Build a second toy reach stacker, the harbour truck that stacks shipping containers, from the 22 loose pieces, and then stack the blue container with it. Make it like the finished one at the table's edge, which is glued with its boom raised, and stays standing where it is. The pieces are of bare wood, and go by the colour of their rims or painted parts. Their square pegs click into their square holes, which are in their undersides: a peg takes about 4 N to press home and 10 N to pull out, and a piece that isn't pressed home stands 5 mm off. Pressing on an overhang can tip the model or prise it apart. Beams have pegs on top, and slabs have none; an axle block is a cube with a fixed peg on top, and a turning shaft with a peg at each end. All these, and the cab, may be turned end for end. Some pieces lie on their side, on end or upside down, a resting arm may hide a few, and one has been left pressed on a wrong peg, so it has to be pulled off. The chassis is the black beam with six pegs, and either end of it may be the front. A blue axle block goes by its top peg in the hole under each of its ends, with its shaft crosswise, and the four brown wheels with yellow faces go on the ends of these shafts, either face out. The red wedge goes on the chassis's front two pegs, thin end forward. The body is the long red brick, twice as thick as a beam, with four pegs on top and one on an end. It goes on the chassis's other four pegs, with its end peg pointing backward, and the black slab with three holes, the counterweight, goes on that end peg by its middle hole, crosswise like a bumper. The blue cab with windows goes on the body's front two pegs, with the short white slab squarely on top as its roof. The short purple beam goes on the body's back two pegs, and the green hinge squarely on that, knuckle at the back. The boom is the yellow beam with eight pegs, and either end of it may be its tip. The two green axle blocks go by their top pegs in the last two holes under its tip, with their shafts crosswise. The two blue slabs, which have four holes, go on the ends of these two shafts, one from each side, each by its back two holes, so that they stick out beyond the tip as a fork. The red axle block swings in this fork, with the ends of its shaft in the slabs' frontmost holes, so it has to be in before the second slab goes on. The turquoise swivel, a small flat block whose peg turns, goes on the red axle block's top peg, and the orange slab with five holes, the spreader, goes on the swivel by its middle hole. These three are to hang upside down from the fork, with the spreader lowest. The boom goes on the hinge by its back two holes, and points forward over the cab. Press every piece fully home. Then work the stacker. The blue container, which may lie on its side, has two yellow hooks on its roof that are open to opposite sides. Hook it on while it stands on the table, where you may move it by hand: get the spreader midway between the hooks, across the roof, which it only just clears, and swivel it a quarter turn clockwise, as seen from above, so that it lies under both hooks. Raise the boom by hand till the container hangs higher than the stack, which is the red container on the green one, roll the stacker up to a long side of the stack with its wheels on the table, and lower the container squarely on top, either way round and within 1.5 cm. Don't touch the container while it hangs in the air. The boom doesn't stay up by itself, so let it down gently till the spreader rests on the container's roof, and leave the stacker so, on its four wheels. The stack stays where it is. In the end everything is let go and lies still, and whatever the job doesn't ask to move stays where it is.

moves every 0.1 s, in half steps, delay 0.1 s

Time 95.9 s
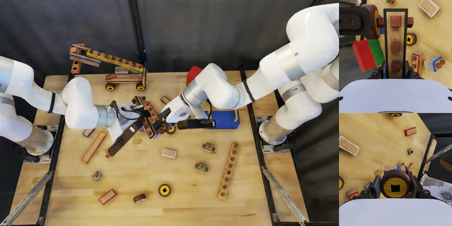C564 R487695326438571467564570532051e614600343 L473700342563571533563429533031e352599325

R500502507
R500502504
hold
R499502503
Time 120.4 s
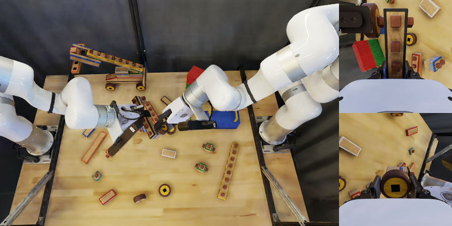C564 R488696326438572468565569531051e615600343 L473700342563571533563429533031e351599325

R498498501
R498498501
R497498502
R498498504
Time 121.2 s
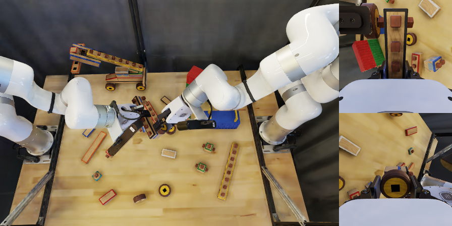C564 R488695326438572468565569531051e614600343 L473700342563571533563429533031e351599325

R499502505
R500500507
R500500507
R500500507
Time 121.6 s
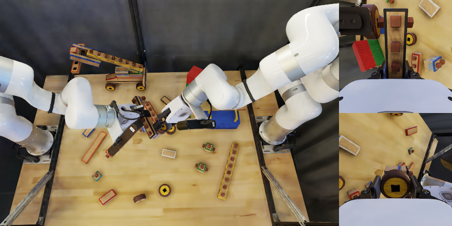C564 R488695326438572468565569532051e614600343 L473700342562571533563429533031e351599325

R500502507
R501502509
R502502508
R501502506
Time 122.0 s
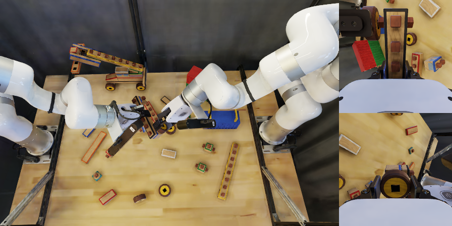C564 R488695327438572468565569532051e614600343 L473700342563571533563429533031e351599325

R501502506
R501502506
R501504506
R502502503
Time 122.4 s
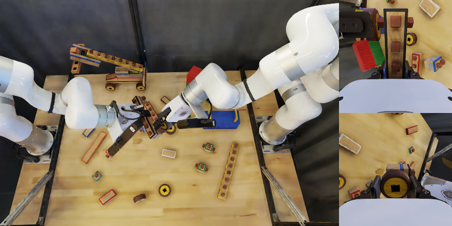C564 R488696327438572468565569531051e614600343 L473700342563571533563429533031e351599325

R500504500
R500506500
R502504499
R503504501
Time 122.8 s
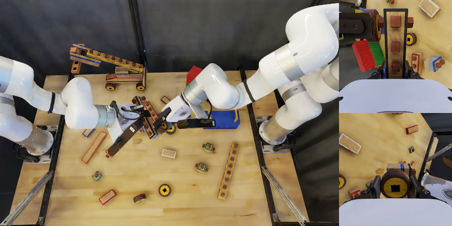C564 R488696328438572468565570531051e614600343 L473700342563571533563429533031e351599325

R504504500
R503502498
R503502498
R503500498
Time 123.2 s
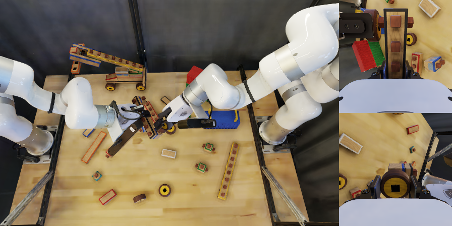C564 R488696328438572468565569531051e614600343 L473700342563571533563429533031e351599325

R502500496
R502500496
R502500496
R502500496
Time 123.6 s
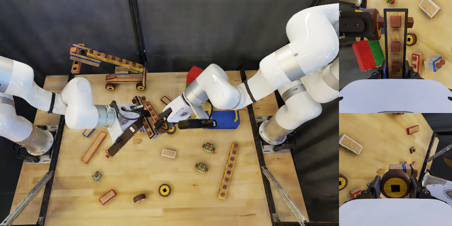C564 R489697327438572468565569531051e614600343 L473700342563571533563429533031e351599325

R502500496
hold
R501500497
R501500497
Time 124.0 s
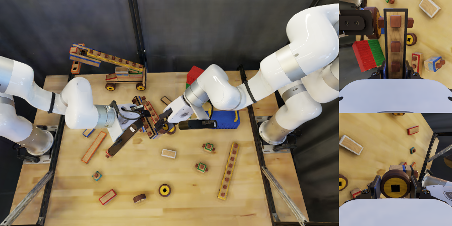C564 R489697327438572468565569531051e615600343 L473700342563571533563429533031e351599325

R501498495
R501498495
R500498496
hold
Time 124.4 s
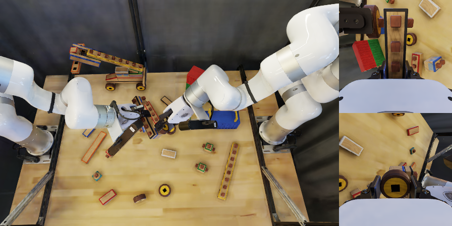C564 R489696326438572468565569531051e615600343 L473700342563571533563429533031e351599325

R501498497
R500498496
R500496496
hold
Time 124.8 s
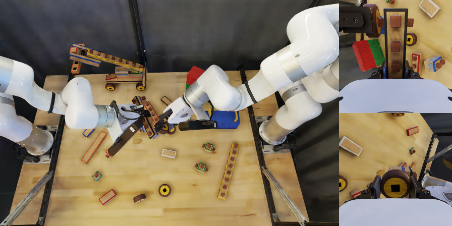C564 R489696326438572468565569531051e615600343 L473700342563571533563429533031e351599325

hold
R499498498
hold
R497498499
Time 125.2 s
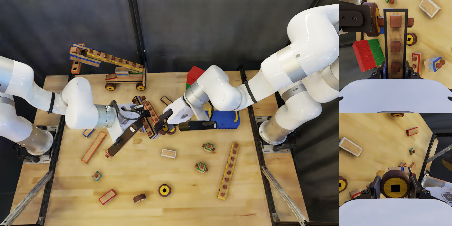C564 R489696326438572468565569531051e615600343 L473700342563571533563429533031e351599325

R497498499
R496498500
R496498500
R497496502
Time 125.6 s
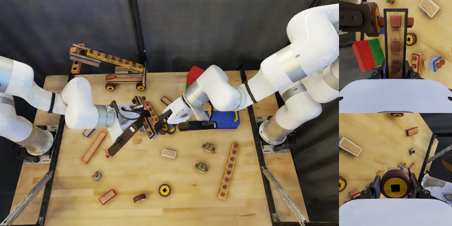C564 R489696326438572468565569531051e615600343 L473700342563571533563429533031e351599325

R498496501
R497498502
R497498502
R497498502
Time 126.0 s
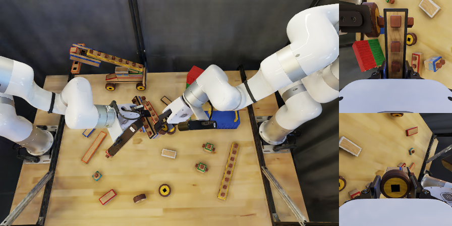C564 R488695326438572468565569531051e615600343 L473700342563571533563429533031e351599325

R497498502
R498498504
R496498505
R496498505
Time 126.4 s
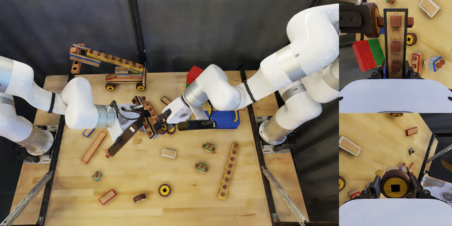C564 R488695326438572468565569532051e615600343 L473700342563571533563429533031e351599325

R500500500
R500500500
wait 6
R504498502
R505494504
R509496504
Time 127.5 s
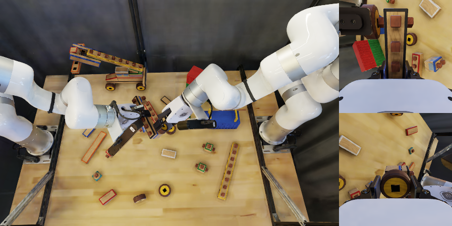C564 R488695326438572468565569531051e615600343 L474700342563571533563429533031e351599325

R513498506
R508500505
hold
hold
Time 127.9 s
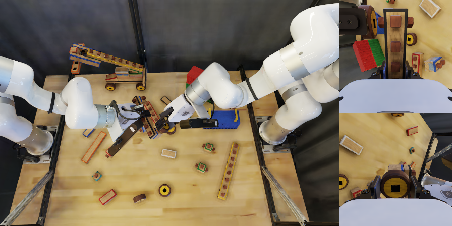C564 R490695327438572468565569531051e617600343 L474700342563571533563429533031e351599325

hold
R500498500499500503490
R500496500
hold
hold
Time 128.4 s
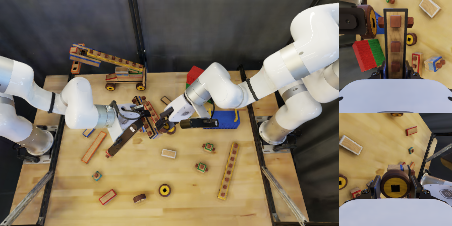C564 R490694327438572468564570531051e617600343 L473700342563571533563429533031e351599325

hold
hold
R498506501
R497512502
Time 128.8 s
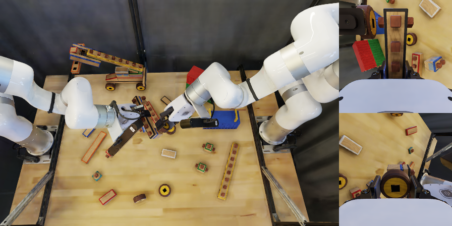C564 R490694327438571468564570531051e617600343 L473700342563571533563429533031e351599325

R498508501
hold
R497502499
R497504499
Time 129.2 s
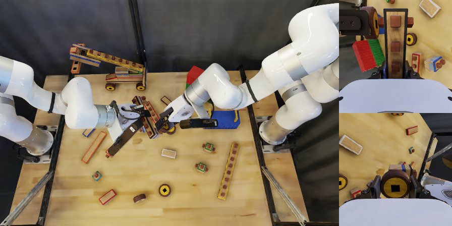C564 R489696327438571468564570531051e616600343 L473700342563571533563429533031e351599325

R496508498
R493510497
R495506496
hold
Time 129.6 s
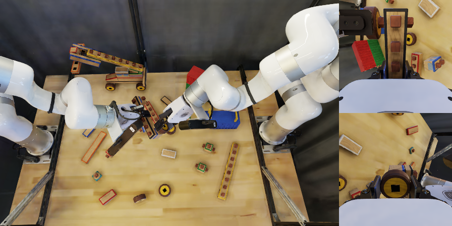C564 R489697327437571468564570531051e614600343 L473700342562571533563429533031e351599325

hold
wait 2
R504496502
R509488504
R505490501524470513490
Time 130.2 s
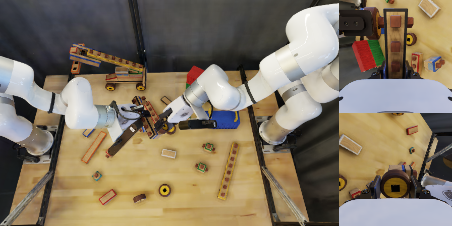C564 R489696327438571468564570531051e614600343 L473700342563571533563429533031e351599325

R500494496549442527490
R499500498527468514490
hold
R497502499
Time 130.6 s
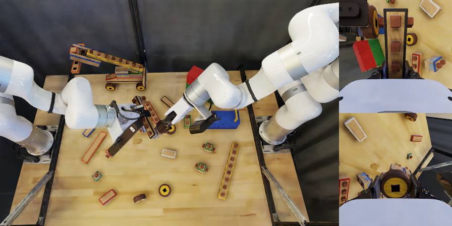C564 R489695327438571467545567560051e616600343 L474700342563571533563429533031e351599325

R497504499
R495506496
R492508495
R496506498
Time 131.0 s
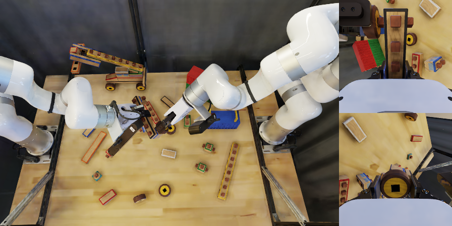C564 R489696326438571467545567560051e615600343 L473700342563571533563429533031e351599325

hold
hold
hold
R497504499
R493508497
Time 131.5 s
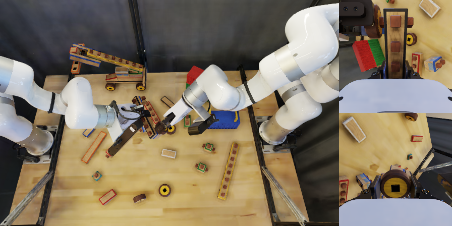C564 R488697326438571467545567560051e614600343 L473700342563571533563429533031e351599325

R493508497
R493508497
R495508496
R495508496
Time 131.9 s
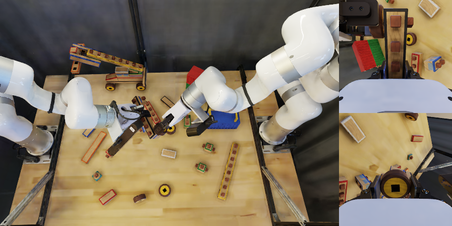C564 R487698325438571467545567560051e611600342 L473700342562571533563429533031e351599325

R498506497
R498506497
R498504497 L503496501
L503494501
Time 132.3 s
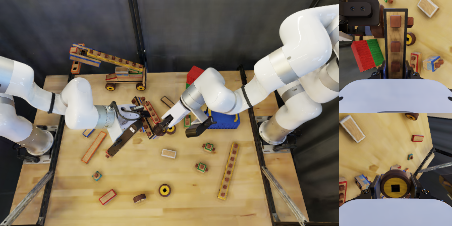C564 R486699325437571467545567560051e610600342 L473701342562571533563430533031e352599325

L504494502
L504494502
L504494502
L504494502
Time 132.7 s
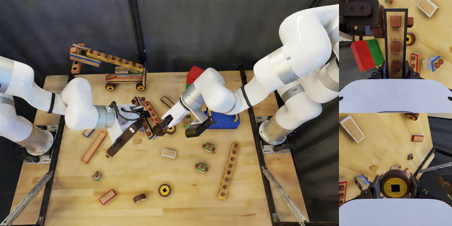C564 R486699325438571467545567560051e610600342 L473701342562571533563430532031e352599325

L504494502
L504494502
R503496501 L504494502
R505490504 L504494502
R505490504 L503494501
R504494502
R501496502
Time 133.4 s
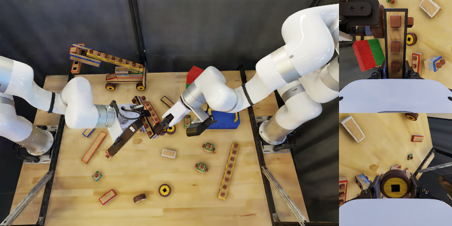C564 R487698326438571467545566560051e612600342 L473700342563571533563429533031e351599325

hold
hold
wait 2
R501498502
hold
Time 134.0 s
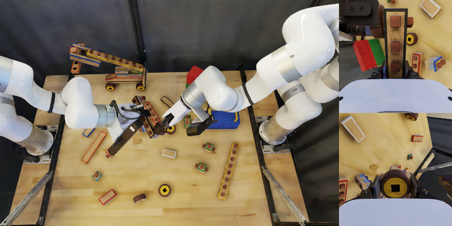C564 R487697326438571467545567560051e612600342 L474700342563570533562429533031e351599325

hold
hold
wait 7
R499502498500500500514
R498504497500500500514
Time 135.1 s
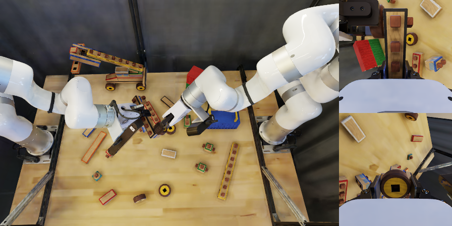C564 R487697326438571467545567560052e612600343 L473700342563570533562429533031e351599325

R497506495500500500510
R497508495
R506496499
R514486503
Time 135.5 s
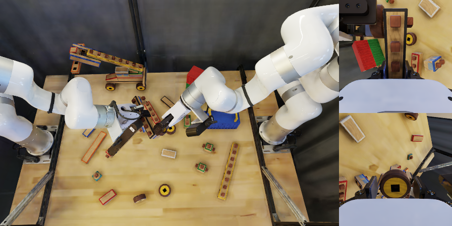C564 R487698325437571467545567560063e611600342 L473700342562571533563429533031e351599325

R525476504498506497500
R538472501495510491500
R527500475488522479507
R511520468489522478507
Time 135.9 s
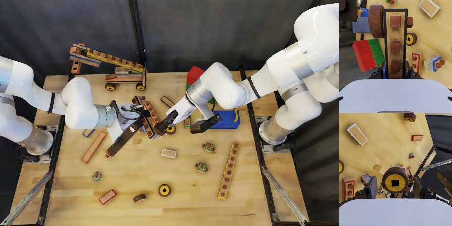C564 R492694326439574470554566552064e619600344 L473700342563571533563429533031e351599325

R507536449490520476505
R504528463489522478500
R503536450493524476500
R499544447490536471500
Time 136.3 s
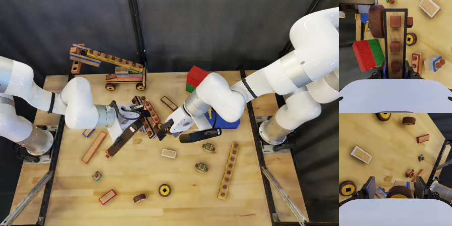C564 R493699319447581474573559534069e616600341 L473700342563571533563429533031e351599325

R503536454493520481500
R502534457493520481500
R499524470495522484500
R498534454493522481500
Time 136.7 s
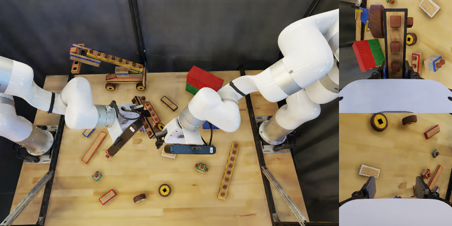C564 R493705312455587479587548513069e610600339 L473700342563571533563429533031e351599325

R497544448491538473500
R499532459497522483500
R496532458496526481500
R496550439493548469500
